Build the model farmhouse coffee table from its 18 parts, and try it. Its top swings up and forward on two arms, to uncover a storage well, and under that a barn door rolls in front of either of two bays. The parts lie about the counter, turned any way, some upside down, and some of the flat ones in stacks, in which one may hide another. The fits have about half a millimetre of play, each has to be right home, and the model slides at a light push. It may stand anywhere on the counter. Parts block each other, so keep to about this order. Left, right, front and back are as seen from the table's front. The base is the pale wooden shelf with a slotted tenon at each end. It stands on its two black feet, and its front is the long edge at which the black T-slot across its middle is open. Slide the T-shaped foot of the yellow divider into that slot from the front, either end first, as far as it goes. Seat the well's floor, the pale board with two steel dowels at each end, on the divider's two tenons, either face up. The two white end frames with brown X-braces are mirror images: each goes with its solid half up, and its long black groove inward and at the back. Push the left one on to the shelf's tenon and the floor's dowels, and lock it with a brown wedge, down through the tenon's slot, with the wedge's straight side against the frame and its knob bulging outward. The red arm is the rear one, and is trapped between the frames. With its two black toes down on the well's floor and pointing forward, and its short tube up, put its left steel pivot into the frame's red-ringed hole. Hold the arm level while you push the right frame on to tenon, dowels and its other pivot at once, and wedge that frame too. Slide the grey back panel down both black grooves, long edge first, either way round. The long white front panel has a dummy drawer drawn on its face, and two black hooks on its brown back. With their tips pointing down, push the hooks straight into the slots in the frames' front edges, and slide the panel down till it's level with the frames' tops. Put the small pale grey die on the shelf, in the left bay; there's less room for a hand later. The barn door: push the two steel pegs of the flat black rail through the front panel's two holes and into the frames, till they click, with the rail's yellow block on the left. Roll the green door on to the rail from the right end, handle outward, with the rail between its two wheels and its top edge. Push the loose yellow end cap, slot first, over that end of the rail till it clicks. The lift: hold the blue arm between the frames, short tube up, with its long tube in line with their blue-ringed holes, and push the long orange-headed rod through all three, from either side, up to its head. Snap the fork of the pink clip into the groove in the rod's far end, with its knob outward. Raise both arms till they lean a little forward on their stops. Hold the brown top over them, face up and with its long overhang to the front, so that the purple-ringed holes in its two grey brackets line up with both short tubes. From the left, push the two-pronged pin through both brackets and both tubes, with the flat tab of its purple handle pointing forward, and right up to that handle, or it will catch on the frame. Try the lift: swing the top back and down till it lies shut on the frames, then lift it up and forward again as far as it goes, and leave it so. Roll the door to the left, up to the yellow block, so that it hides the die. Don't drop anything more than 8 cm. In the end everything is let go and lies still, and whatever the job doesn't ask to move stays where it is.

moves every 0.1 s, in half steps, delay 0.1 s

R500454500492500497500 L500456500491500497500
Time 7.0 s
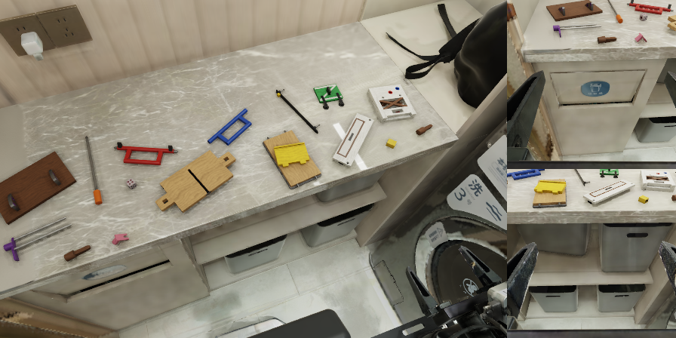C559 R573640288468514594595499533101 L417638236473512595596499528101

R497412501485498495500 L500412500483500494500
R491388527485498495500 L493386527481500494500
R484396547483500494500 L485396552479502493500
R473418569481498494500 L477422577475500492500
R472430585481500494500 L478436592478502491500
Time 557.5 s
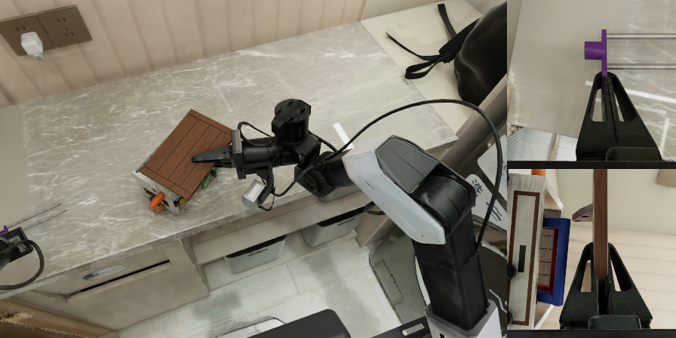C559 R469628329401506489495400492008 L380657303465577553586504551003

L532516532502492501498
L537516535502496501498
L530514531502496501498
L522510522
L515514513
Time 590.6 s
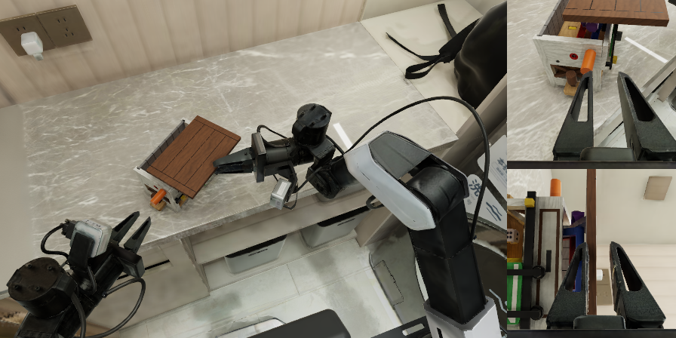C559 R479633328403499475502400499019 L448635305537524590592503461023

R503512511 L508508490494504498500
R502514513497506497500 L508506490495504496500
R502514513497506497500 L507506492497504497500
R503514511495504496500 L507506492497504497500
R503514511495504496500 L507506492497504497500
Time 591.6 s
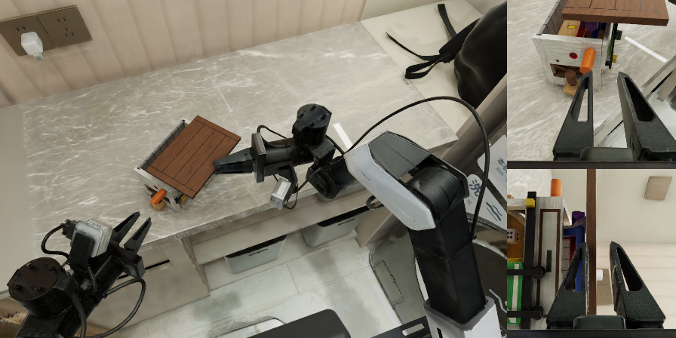C559 R479633328403499475502400499019 L448636305537525590592502461023

R502514513495506496500 L507506492497504497500
R503514511497504497500 L506506489496504499500
R503514511497504497500 L506506489494504498500
R502514513495506496500 L505506491495504496500
R502514513495506496500 L507506492497504497500
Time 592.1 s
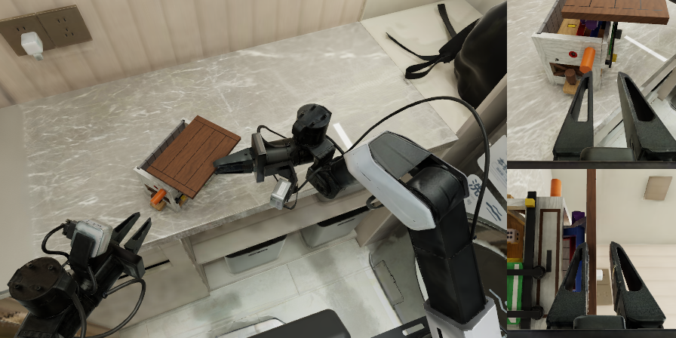C559 R479633328403499475502400499019 L448636305537525589592502461023

R503514511497504497500 L507506492
R503514511497504497500 L507506492
R502514513495506496500 L505506491496504499500
R502514513495506496500 L505506491496504499500
R503520518493506496500 L505506491495504496500
R501524521491508495500 L506506489495504496500
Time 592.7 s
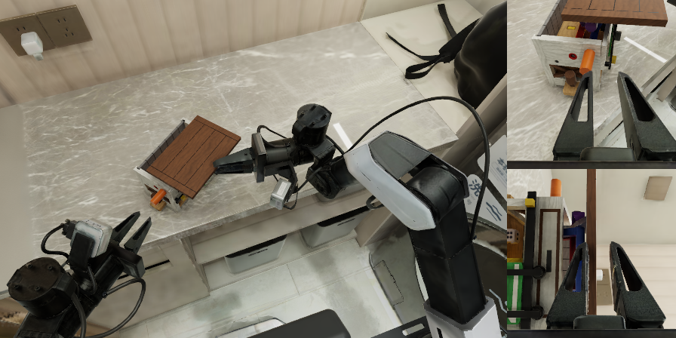C559 R479633328403499475502400499019 L448636305538524589592502461023

R503524524494510494500 L506506489
R503526524494510494500 L507506492
R502522520493508496481 L507506492
R503520516495506496481 L505508491
R503518516495504496493 L505506491
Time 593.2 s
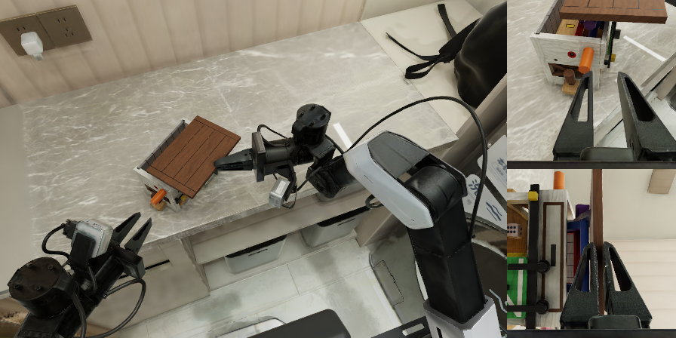C559 R479634330403499478501400500008 L448636305538525589592502461023

R504518514495504496493 L505506491
R503516516497506497493 L507506492
R504518514495506496493 L507506492
R504518514495506496493 L505504491
R492516516495506496493 L505504491
R482514522495504496493 L505506491
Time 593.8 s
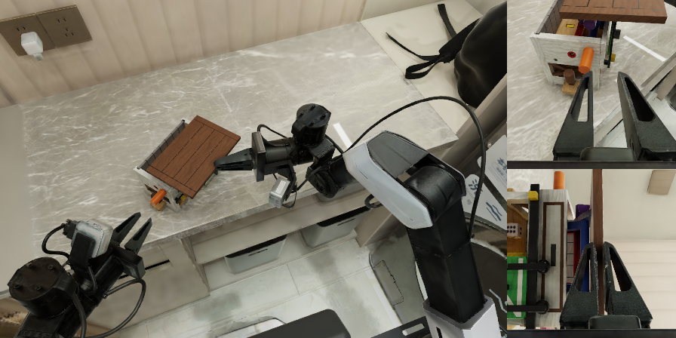C559 R478634330403499477501400500008 L448636305538525589592502461023

R477516526497506497493 L505506491
R479518527497506495493 L505506491
R479524527496506494493 L507506492
R479526525495504496493 L507506492
R481532525495506496493 L505506491
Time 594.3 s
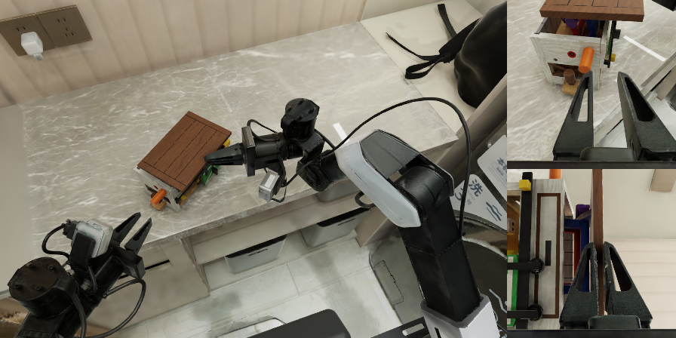C559 R473634333403499477501400500008 L448636305538525589592502461023

R484534524495506496493 L505506491
R487534521497504497493 L505506491
R491534520497504497493 L507504492
R494530517497506497493 L507504492
R495528515497504497493 L505506491
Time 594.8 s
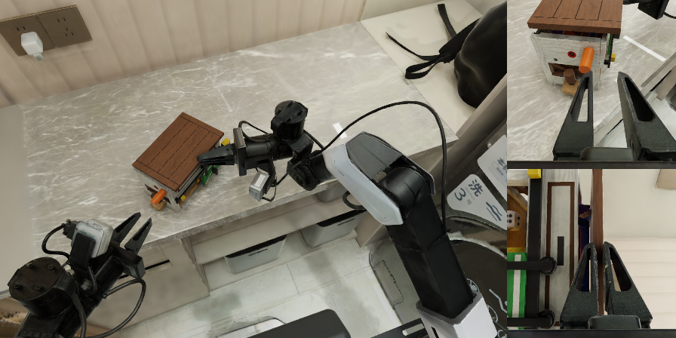C559 R469639336402499478500400500008 L448636305538525589592502461023

R498528514497504497493 L505506491
R500522513497504497493 L505506491
R500522513497504497493 L505506491
R500526513497506497493 L505506491
R500522513497506497514 L504504493
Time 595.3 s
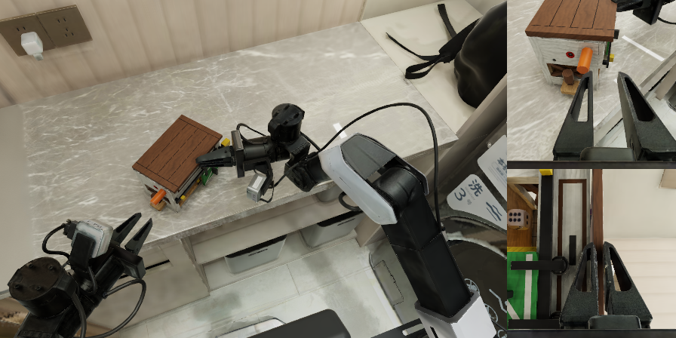C559 R468641336403499477501400500008 L449636304539525589591501460023

R500520513495504496513 L503504497
R502518513495504496509
R503518511497504497500
R503520511495506496500
R503520511495506496500
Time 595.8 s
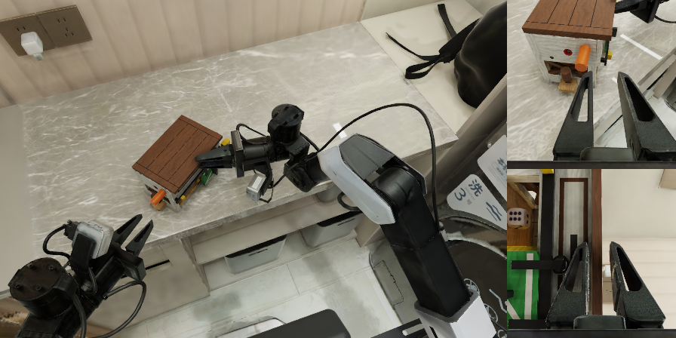C559 R468641336403499477501400499019 L449637304539526588591501459023

R503520511495504496500
R503520511495504496500
R501520511495504496500
R503518511495506496500
R503516511495506496500
